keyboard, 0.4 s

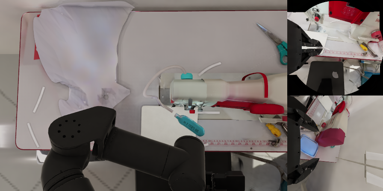R 635 646 -43, -31 59 74, 93 2 37, 108. L 158 773 -118, 24 91 33, 10 32 -94, 9. Camera 850, -3 100 7, 100 3 0

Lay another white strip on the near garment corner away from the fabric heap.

L> d21 f8 s4 i2 e1 j5 x9
